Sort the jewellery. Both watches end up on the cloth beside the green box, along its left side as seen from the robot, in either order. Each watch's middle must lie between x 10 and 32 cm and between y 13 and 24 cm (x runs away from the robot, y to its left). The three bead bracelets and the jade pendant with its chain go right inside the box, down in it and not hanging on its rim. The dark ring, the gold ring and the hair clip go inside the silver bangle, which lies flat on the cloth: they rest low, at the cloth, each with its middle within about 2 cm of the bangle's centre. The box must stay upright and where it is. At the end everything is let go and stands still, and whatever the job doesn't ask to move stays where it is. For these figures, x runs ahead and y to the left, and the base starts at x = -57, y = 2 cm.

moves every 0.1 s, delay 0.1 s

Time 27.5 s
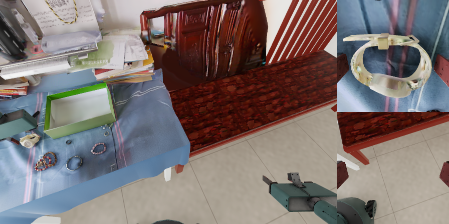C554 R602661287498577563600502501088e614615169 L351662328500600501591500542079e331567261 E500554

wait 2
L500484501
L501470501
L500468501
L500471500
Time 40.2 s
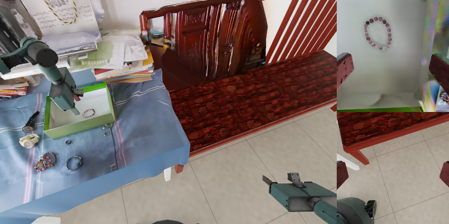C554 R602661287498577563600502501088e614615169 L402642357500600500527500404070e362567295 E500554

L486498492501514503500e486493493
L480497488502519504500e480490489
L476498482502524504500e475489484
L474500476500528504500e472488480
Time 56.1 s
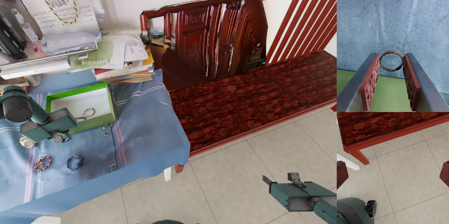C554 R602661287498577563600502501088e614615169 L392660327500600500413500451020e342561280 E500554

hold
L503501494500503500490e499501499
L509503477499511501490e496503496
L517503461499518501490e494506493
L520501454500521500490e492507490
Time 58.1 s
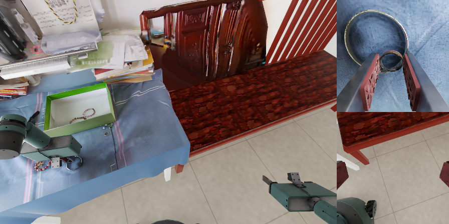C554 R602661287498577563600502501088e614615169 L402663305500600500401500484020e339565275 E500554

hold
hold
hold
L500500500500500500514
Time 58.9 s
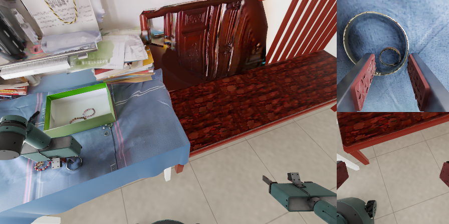C555 R602661287498577563600502501088e614615169 L402663305500600500401500484029e339565275 E500554

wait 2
L500489500
L500478500499500501500
L500485501
L500497501
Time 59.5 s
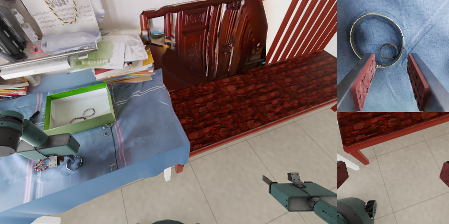C555 R602661287498577563600502501088e614615169 L401658306499600500401499483028e339563275 E500554

L501500500
hold
L501501504e503501503
L505503516500498501500e510502512
L512504531501496502500e521503524
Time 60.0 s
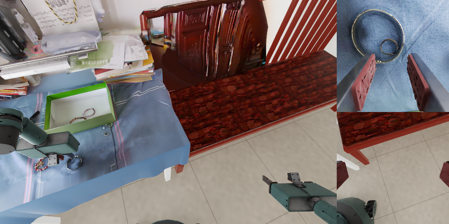C555 R602661287498577563600502502088e614615169 L401658307499600500402499482028e340563277 E500554

L521504540501496502500e531504531
L531503544501495502500e539506534
L540502543500494500500e543508534
L545501537500494498500e544508529
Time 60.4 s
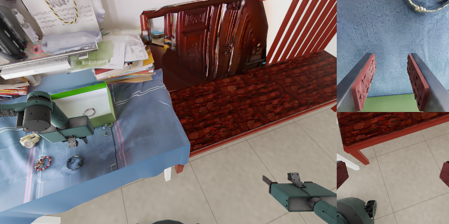C554 R602661287498577563600502501088e614615169 L411660325496600501403497474028e353565289 E500554

L544500529499495498500e540508523
L537499520499496498500e533507517
L524499510499498498500e520504509
L510500504e508502503
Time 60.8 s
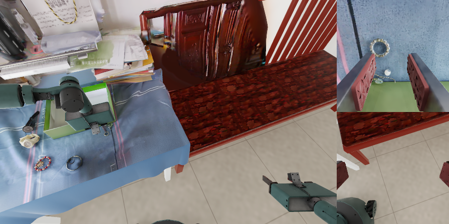C554 R602661287498577563600502501088e614615169 L428659337499600500405499467028e368568298 E500554

L502500500
L500500500
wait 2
L501502499501500500507
L502503498501500500507
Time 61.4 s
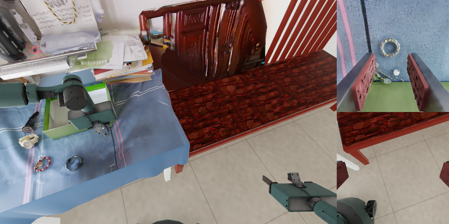C554 R602661287498577563600502501088e614615169 L429660337499600500406499467030e370568299 E500554

L502503498
L501503498
L501503498
L501503499
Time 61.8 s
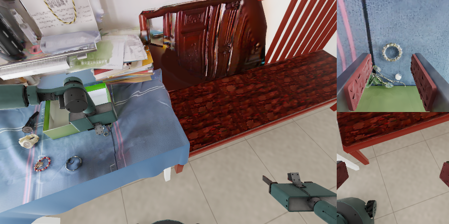C554 R602661287498577563600502501088e614615169 L430661336500600500406500467035e370569299 E500554

L500503500
L500504500
L500504500
L500504500
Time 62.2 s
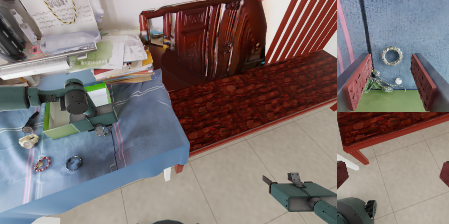C554 R602661287498577563600502501088e614615169 L430662336500600500406500467035e370570299 E500554

L500504500
L501504500
L500504500
L500504500
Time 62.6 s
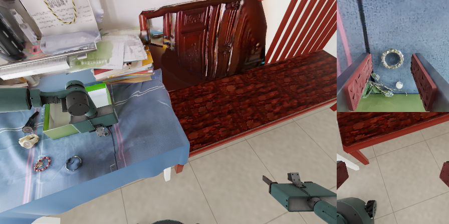C554 R602661287498577563600502501088e614615169 L430664336500600500406500467035e371571299 E500554

L500504500
L500505500
L500505500
L500503500
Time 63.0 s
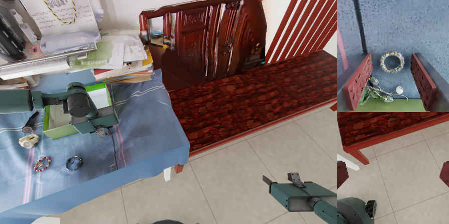C554 R602661287498577563600502501088e614615169 L430666336500600500406500467035e371571299 E500554

hold
hold
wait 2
L500500500500499500465
L500500500500499500465
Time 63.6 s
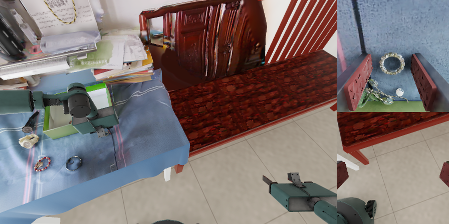C554 R602661287498577563600502501088e614615169 L430666336500600500406500467020e371572299 E500554

L500500500500500500480
L500500500500500500483
L500500500500500500483
L500500500500500500483
L503485491
L506470483
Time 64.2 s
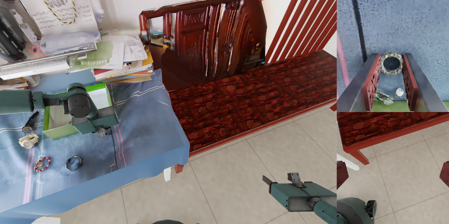C554 R602661287498577563600502501088e614615169 L430665335499600500406499467018e371571299 E500554

L503480491
L500496499
hold
hold
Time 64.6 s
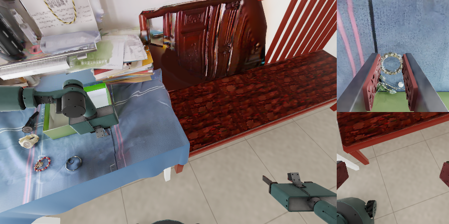C554 R602661287498577563600502501088e614615169 L433658332500600501405500468018e368569298 E500554

hold
L495502494499501500490e494504496
L481506478497503499490e476513485
L465509461497506499490e457522470
L454507452499507500490e448525457
L453503452501506500490e449521451
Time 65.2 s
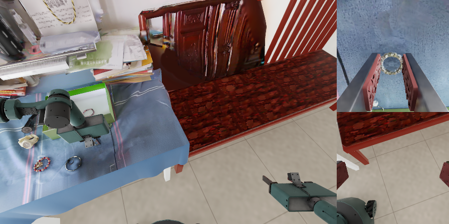C554 R602661287498577563600502501088e614615169 L422661320500600498404500473018e358574290 E500554

L459500460502504500490e458514454
L472498475501502501490e475508469
L489499490e491503488
L498501498
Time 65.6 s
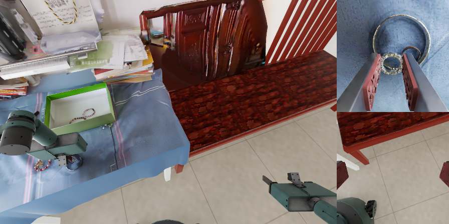C554 R602661287498577563600502502088e614615169 L407661306499600499402499478018e342580274 E500554

hold
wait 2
L502501500
L503502499
L503503499
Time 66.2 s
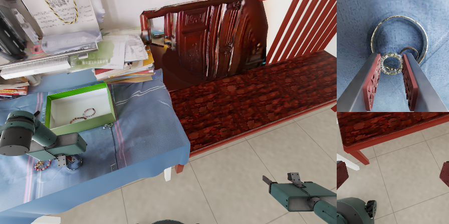C554 R602661287498577563600502501088e614615169 L407661306500600499402499479018e342580274 E500554

L502502499
L501503499
L500504500
L500504500
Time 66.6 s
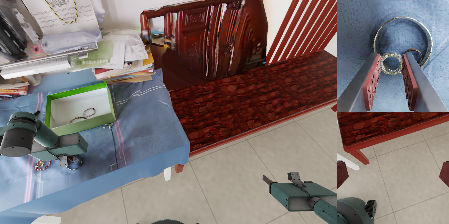C554 R602661287498577563600502501088e614615169 L408662306500600500402500479018e343581274 E500554

L500504500
L500504500
hold
hold
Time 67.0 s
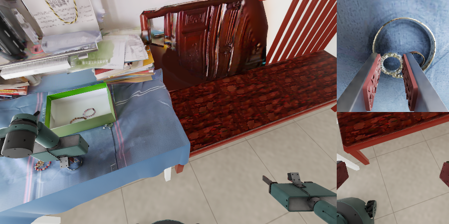C554 R602661287498577563600502501088e614615169 L408663306500600500402500479018e343581274 E500554

hold
hold
L500500499501501500490
L499500498
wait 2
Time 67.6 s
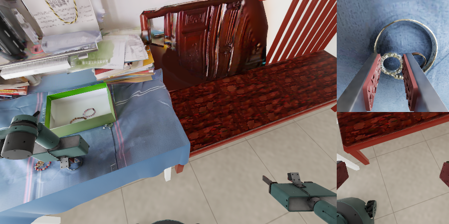C554 R602661287498577563600502501088e614615169 L408663305500600500402500480018e343582274 E500554

hold
hold
L499501499
L498501499499499500490
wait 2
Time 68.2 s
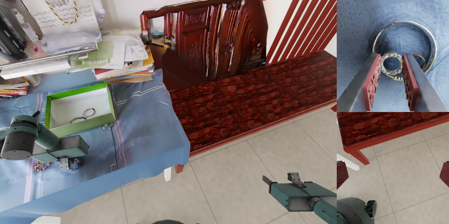C554 R602661287498577563600502501088e614615169 L408663305500600500402500480018e342582273 E500554

hold
hold
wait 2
L500500500500500500514
L500500500500500500511
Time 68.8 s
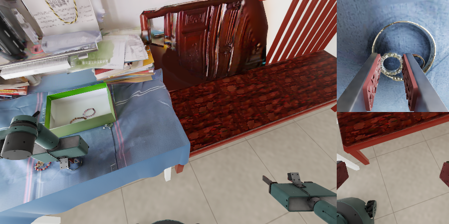C554 R602661287498577563600502501088e614615169 L408663305500600500402500479021e342582273 E500554

L500500500500500500505
hold
hold
hold
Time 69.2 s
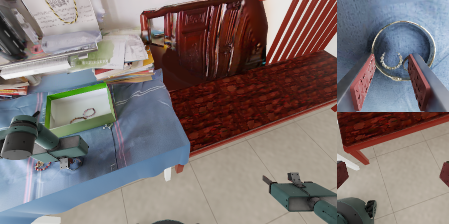C554 R602661287498577563600502501088e614615169 L408663305500600500402500479029e342581273 E500554

L500485500
L500470500
L500481501
L500496501
hold
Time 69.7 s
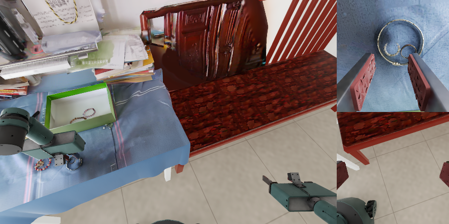C554 R602661287498577563600502501088e614615169 L408656305500600500402500480029e342579274 E500554

hold
L503501506501499501500e504501505
L511504523503497501500e515504516
L522507542504495501500e528506528
L532508554505493502500e540506536
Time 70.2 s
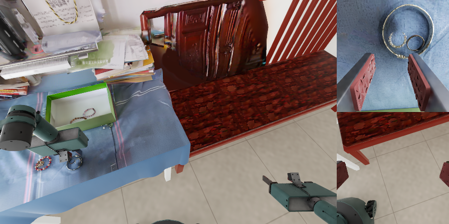C554 R602661287498577563600502502088e614615169 L411658314498600503404499474029e349580280 E500554

L539506559507492503500e549506538
L542503557507492502500e552504535
L541501549507493501500e550502528
L535499536506495501500e542501520
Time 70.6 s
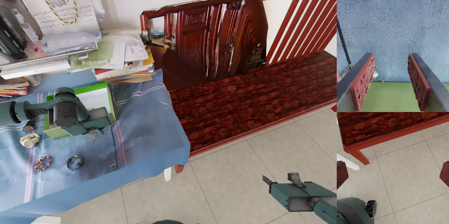C554 R602661287498577563600502501088e614615169 L426660336494599511407499463029e365582292 E500554

L522499521503497501500e527501512
L509499508e511500504
L503500501
hold
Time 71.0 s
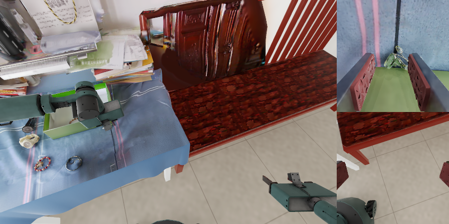C554 R602661287498577563600502501088e614615169 L435659344493599515409500459029e376582297 E500554

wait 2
L499501500500500500505
L499503500500500500505
L499504501
L499504501
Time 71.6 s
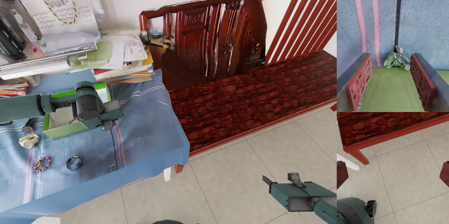C554 R602661287498577563600502501088e614615169 L434660344493599516409500459034e376582297 E500554

L499504501
L499504501
L499504502
L499504502
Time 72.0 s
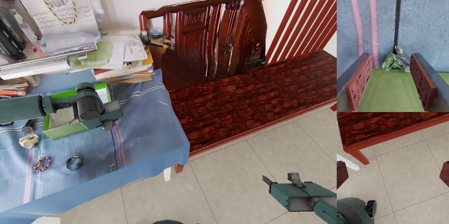C554 R602661287498577563600502501088e614615169 L434661345493599516409500459034e376583297 E500554

L499504501
L499504501
L499504501
L499504501
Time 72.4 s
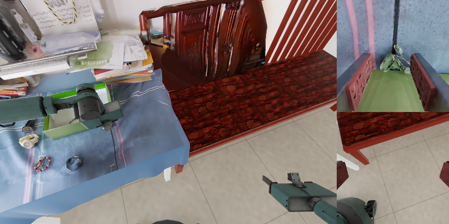C554 R602661287498577563600502501088e614615169 L433663346493599516409500459034e376583297 E500554

L499504501
L499504501
L499503501
L499501501
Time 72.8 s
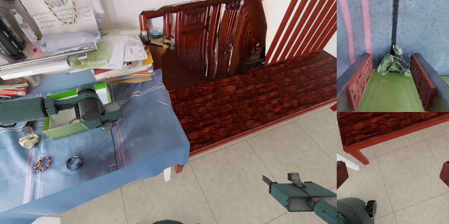C554 R602661287498577563600502501088e614615169 L433665346493599516409500458034e376584297 E500554

L500502501
L500503501
L500503500
L500504500
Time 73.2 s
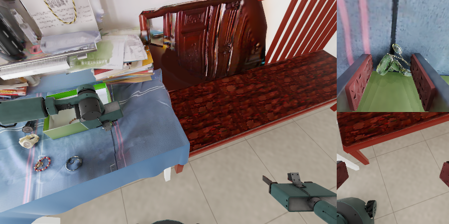C554 R602661287498577563600502501088e614615169 L432665347493598516409500458034e376584297 E500554

L500500500
L500500500
L500501500
L500499499
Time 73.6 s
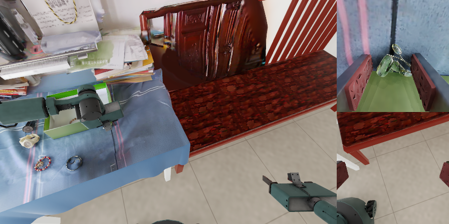C554 R602661287498577563600502501088e614615169 L432665347492598516409500458034e376584297 E500554

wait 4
L501500500
L503500499
L503500499
L502500500
hold
hold
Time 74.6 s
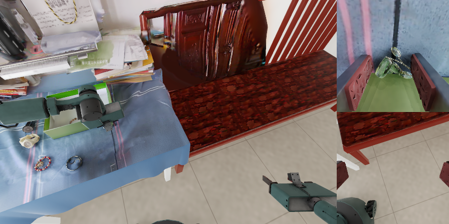C554 R602661287498577563600502501088e614615169 L433665347493598516409500459034e377584297 E500554

hold
L500500500500500500466
L500500500500500500466
L500501500500500500473
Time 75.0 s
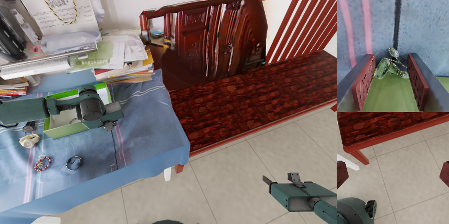C554 R602661287498577563600502501088e614615169 L433665347493598516409500459025e377584297 E500554

L500501499500500500479
L500500499500500500479
L500501500500500500479
L501486498
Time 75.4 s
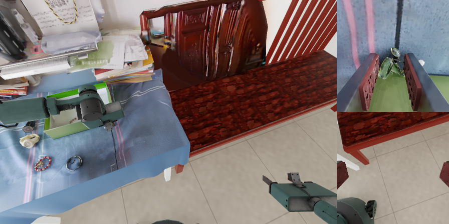C554 R602661287498577563600502501088e614615169 L434664347493598517409500459022e377584297 E500554

L502471496
L501463498500500500486
L500460501500500500487
L500460501500500500487
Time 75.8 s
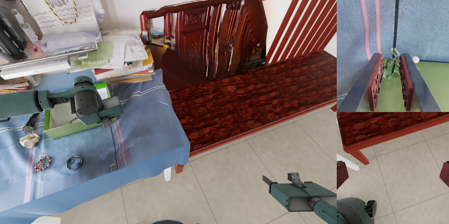C554 R602661287498577563600502501088e614615169 L434653345492598516409499459014e376579298 E500554

L500460501
L489458511
L477457521
L485476513
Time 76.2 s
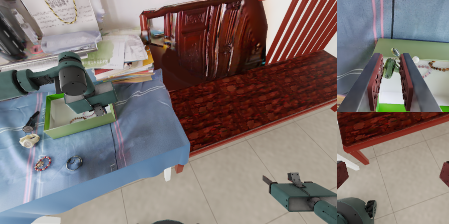C554 R602661287498577563600502501088e614615169 L431635348492599515409499460014e374570300 E500554

L497494503
hold
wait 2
L498503502500496500490e501501501
L494510508499486499490e505503502
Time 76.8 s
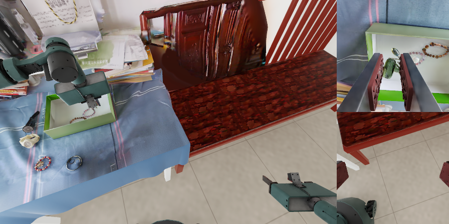C554 R602661287498577563600502501088e614615169 L428631351492598516410500457014e372567300 E500554

L489518514498475499490e510505503
L484525518498467500490e513507504
L480528519499462500490e515508504
L478527518500461501490e515509503
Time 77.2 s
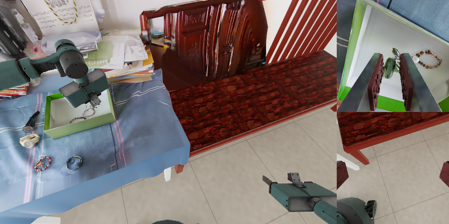C554 R602661287498577563600502501088e614615169 L422639357488599510436500424014e376569301 E500554

L478524516500465502490e514508503
L482519511501473501490e511507502
L489511506501484501490e505504501
L496504502500494501490e503501501
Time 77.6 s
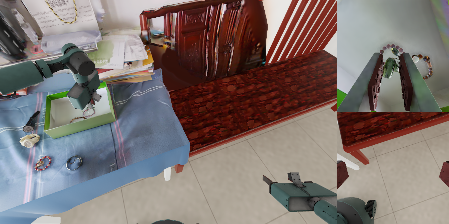C554 R602661287498577563600502501088e614615169 L413648363483598504478500402014e381572302 E500554

hold
hold
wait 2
L500513501e502508499
L500538500e507522496
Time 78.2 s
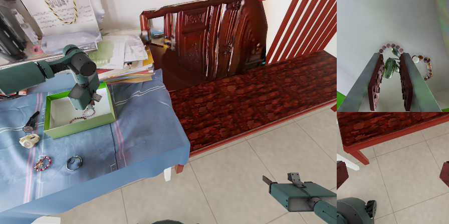C554 R602661287498577563600502501088e614615169 L413650364483598503481500402014e383574302 E500554

L500543498e508525495
L500522498e504513497
L500505499
hold
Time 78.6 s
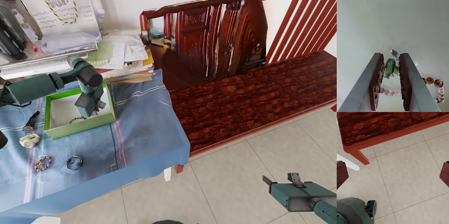C554 R602661287498577563600502501088e614615169 L413661363483598503481500402013e385580301 E500554

hold
hold
hold
hold
L501501500500500500518
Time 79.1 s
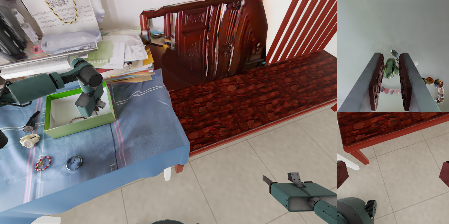C554 R602661287498577563600502501088e614615169 L413661363483598503481500402013e385580301 E500554

L500501500500500500518
L500501500500501500509
hold
hold
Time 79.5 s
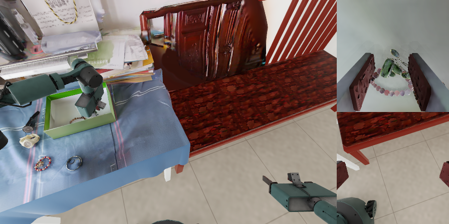C554 R602661287498577563600502501088e614615169 L413662363483598503481500402030e385580301 E500554

hold
L500485500
L500470500
L492462488
L482458475
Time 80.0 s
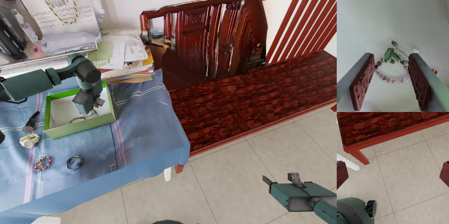C554 R602661287498577563600502501088e614615169 L413652361483598503480499402030e380576301 E500554

L478457472
L478458472
L487477485
L497495498
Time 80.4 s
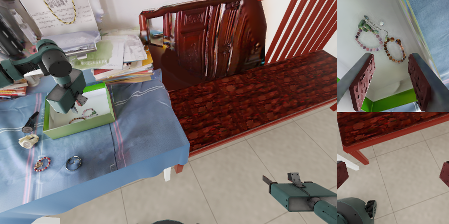C554 R602661287498577563600502502088e614615169 L405637351483598503480500402030e367571297 E500554

hold
hold
L495500499501499499500e494499497
L482500497503497500500e484495492
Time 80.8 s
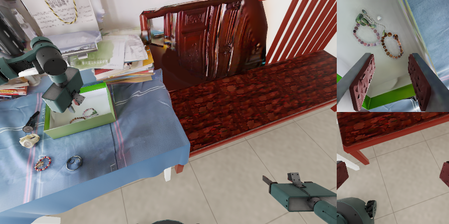C554 R602661287498577563600502501088e614615169 L405636351484599504480501402030e363569295 E500554

L466501493504494502500e472489485
L454503486504491502500e463485477
L448506475504489501500e456484468
L447510463503487499500e452485459
